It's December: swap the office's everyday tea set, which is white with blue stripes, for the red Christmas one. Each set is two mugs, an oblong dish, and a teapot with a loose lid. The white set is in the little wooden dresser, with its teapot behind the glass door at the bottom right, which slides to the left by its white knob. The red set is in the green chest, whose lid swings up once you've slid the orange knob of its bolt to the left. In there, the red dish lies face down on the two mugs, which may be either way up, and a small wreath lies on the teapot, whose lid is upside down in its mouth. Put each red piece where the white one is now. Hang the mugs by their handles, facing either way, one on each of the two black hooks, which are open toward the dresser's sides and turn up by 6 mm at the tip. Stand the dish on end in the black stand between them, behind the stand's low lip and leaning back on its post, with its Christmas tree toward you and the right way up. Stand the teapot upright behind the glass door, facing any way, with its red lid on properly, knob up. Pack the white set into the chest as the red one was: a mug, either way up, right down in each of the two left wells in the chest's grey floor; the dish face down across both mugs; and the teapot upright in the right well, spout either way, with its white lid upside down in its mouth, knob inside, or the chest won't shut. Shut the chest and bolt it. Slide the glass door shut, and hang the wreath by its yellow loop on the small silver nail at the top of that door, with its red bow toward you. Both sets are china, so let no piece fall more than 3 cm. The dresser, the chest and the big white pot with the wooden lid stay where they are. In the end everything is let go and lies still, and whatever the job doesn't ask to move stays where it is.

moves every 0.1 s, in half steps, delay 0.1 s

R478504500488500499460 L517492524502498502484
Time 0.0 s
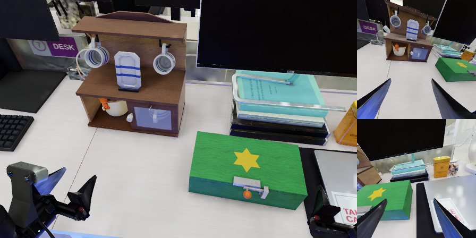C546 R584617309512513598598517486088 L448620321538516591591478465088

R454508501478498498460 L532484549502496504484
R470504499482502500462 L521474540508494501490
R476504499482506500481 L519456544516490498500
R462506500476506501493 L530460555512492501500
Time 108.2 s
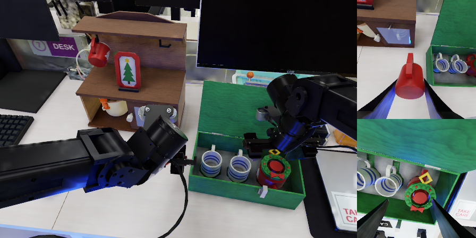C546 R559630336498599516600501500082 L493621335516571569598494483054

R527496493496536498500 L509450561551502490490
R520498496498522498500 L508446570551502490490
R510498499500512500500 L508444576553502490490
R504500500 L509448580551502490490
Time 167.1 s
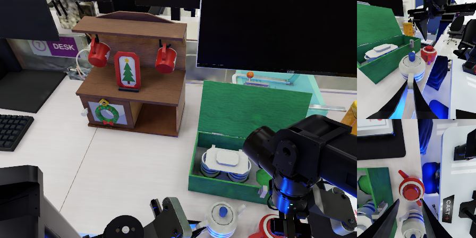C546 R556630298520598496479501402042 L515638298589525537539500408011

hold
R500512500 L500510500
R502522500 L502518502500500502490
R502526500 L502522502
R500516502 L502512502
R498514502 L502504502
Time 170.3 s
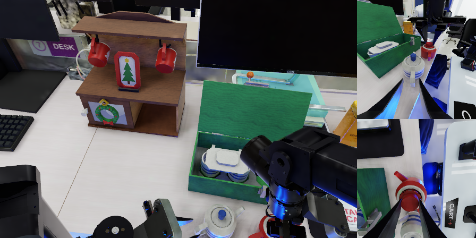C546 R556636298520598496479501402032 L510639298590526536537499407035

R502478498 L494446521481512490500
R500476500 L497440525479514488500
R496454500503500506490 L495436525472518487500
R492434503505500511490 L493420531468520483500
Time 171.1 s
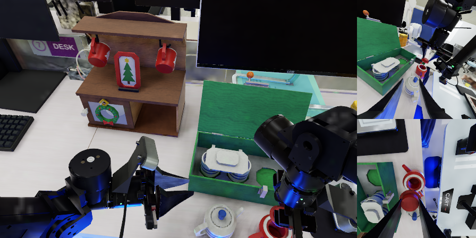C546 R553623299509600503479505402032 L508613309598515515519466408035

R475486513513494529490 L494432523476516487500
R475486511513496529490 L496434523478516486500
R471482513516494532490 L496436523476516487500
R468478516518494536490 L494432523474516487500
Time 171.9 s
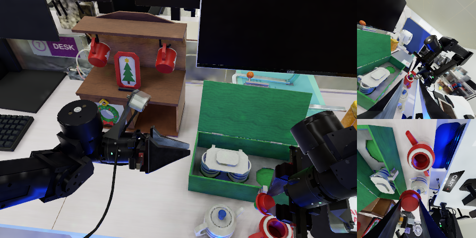C546 R545618303471593522479517404032 L506593316600503499501443418035

R462470520525490542490 L500496502
R460468521525490542490 L500496502
R460466521525490542490
R462466520525492544490
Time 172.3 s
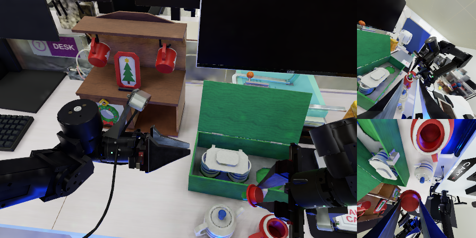C546 R539614306449580532477523405032 L506593317600502499500443418035

R462464520527492543490
R462462520527492543490
R462460520527492543490
R464458518527492543490
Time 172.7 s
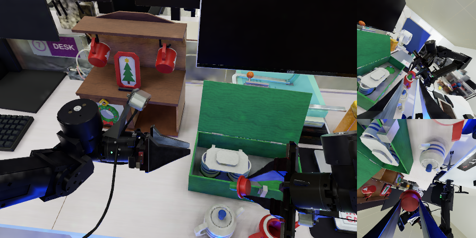C546 R533611309431560539474530408032 L506593317600502499500443418035

R464456518527492543490
R464454518527492543490
R466452518527492545490
R466452516529490545490
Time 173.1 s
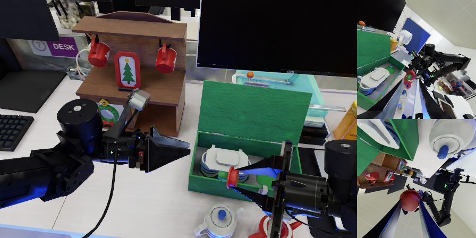C546 R527607312418536544468534412032 L506593317600502499500443418035

R465450514529490543490
R469448511529492541490
R481456506523494530490
R484458502521494526490
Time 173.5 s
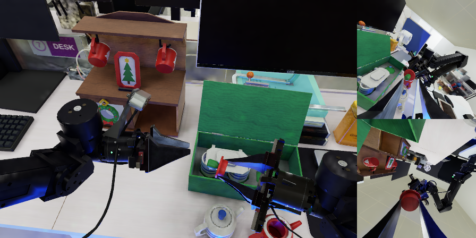C546 R522603315411510545461536415032 L506593317600502499500443418035

R482464502521494524490
R484468502519494522490
R488468501518496518490
R490470499518496518490
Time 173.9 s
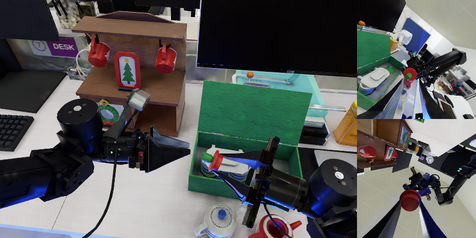C546 R519600316410496543459537417032 L506593317600502499500443418035

R488472499516496520490
R490472501518496520490
R494472499516498514490
R498476496511500509490
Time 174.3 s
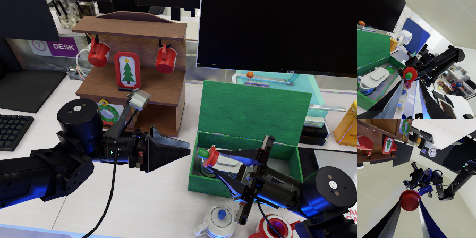C546 R516598317410484540457537418032 L506593317600502499500443418035

R500482496508500503490
R502488498506500501490
R502488498506498501490
R502488498506498501490
R500488496506498501490
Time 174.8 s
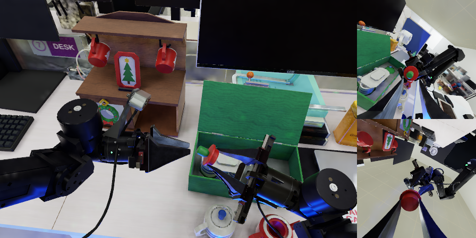C546 R516596317410482540456538419032 L506593317600502499500443418035

R500494498
R500496498
hold
hold
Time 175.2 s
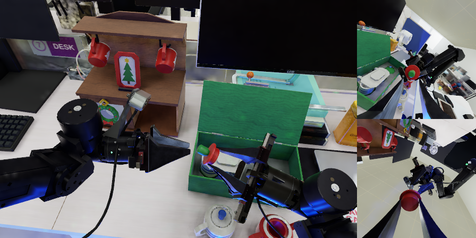C546 R516595316410481539456539419032 L506593317600502499500443418035

hold
L512500501500500498500
L522500500498500496500
L526498501
L518494502500500496500
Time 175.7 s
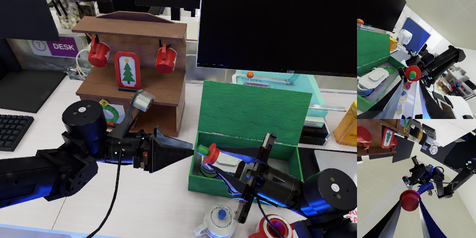C546 R516595316410480539456540419032 L509594316600502498499442418035

L514494502
L514496500
L516496500
L516496500
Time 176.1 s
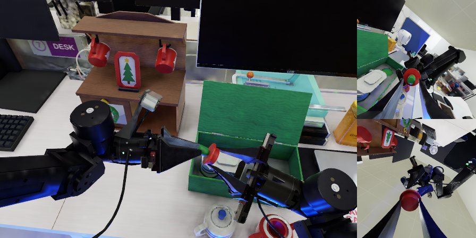C546 R516595316410480539456540419032 L512593316600501497498442419035

L516496502
L510498503
L506498501
L502496500
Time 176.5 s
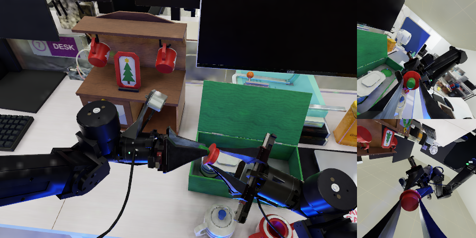C546 R516595316410480539456540419032 L514593316600501497498442419035

L502496500
L502496502
L500496502
hold
hold
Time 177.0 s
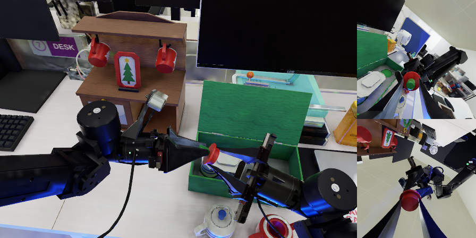C546 R516595316410480539456540419032 L514593316600501498498442418035

L500500500500500498473
L500500500500500498473
L500500500500500500485
L500502498500500500492
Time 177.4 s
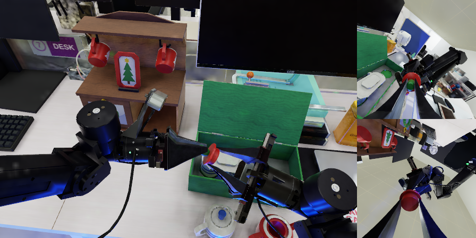C546 R516595316410480539456540419032 L514593317600500498498443418017

L500502498500500500492
L500502498500500500492
hold
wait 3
R500500502500502500515
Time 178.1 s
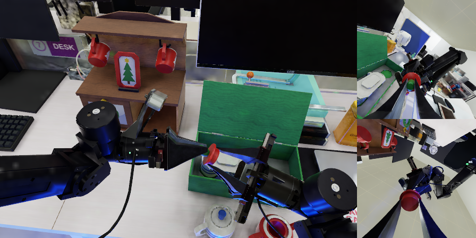C546 R516595316410481539457540419032 L514593317600500498498443418017

R500500500500502500515
R500500500500500500511
hold
hold
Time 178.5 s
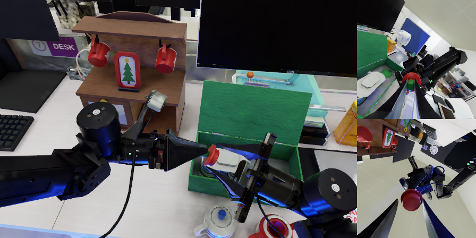C546 R516595317410480540456540420046 L514593316600500498498442418017

hold
hold
hold
hold
R517506494
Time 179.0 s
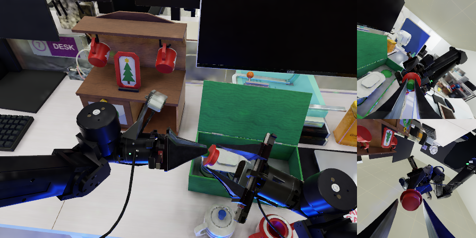C546 R516595316410480539456540419046 L514593316600500498498442418017

R537508486
R555496490500508500500 L476500501
R564478497502514502500 L454502501500500502490
R562464513500522502500 L473512495503500512490
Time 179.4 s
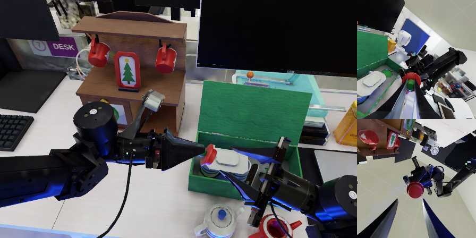C546 R524595315412480542453540421046 L512593317600500498499443418017

R553458526498524500500 L507522487504500520490
R550458533496526500500 L523528487504500522490
R552458536496530500500 L531530489507498525490
R552458536496530500500 L539532488509498527490
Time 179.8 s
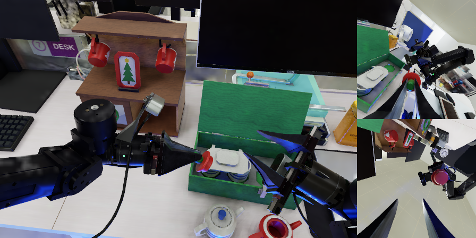C546 R535586319419479555442540429046 L512596315599511498504445417017

R552458536498530500500 L541534487509498529490
R553458538498530500500 L541536487509498529490
R554456536498530498500 L541540487509496531490
R552456534498530498500 L539538488509498529490
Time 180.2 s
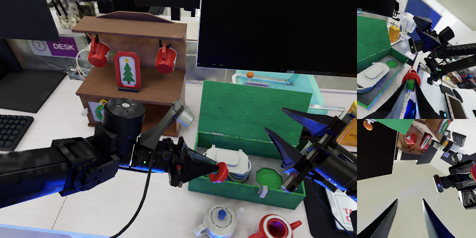C546 R545577326430479569430539441046 L520601311596528499513452413017

R552456534498530500500 L539536488509498529490
R554456536498530500500 L541536487509498529490
R554454534500530500500 L539536486509496529490
R554454532500530500500 L539536486509498529490
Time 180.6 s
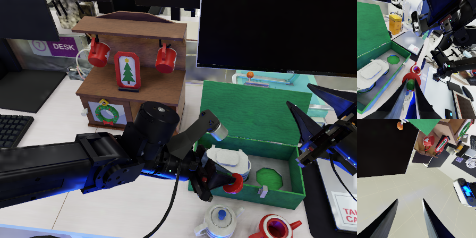C546 R554568332444480580420539454046 L528607308589545501521461410017

R556452532500530500500 L541536487509498531490
R554454532500530498500 L539534488509498529490
R554454532498530498500 L542540483510496533490
R554458532498530500500 L550544480510496539490
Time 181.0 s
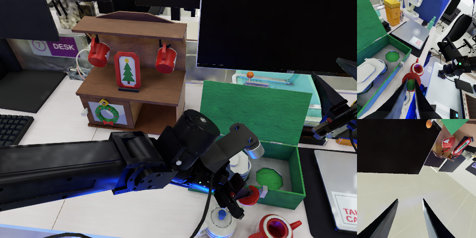C546 R564559338459479589413539469046 L537613305580560505527471408017

R537472522498520500500 L533534488507496529490
R517490510500510498500 L531536487507498529490
R504500502 L539536488510498533490
L531532489509498527490
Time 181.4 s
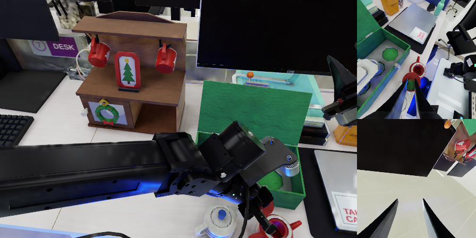C546 R570555342469480593410538478046 L546619303567574509532483407017

L521532486507498525490
L521524494507496523490
L523524493506496521490
L515524490504498520490
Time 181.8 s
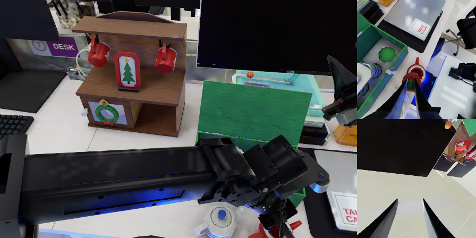C546 R570555342469480593411539478046 L552623300555582513534493406017

L507516493504498514490
L502516498503496510490
L502516502503496508490
L504518500501498508490
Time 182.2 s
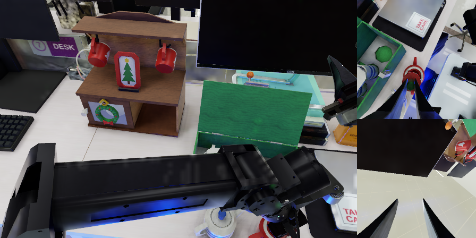C546 R570555342469480593411539479046 L555626298549586515534497406017

L504516498501498506490
L504516498501498506490
L504516498503498508490
L502512500503498506490
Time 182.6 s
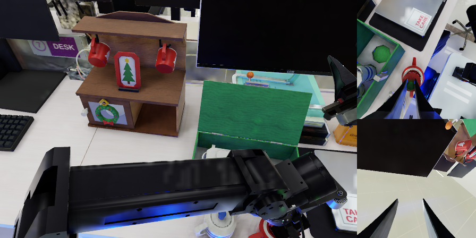C546 R570555342469480593411539479046 L556629297546587516533499406017

L496508500
L496504502
L496502502
L496502502
L496502502
L496502500
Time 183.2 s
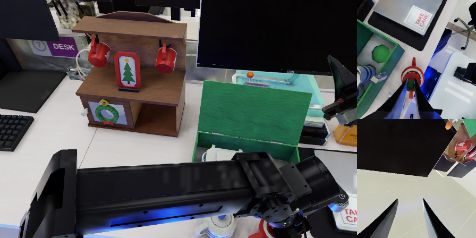C546 R570555342469480593411539479046 L556630297545588517534501406017

L498502500
hold
hold
hold
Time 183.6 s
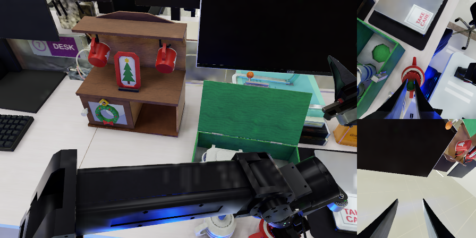C546 R570555342469480593411539479046 L556630298544588517534501406017

hold
L500508500
L500514498498498500490
L502518500
L504516500
L504518500
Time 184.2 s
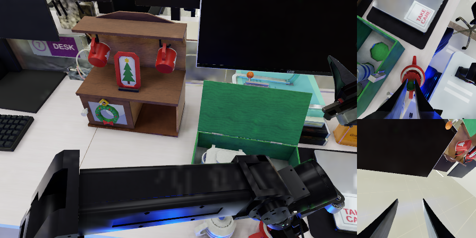C546 R570555342469480593411539479046 L556632297544588517535500406017

L504516500
L504514500
L502512500
L502512500
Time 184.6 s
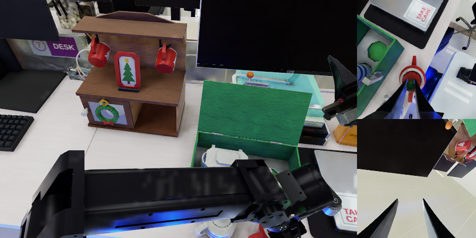C546 R570554342469480593411539479046 L556635297544588517535500406017

L502512500
L502508500
L502506500
hold
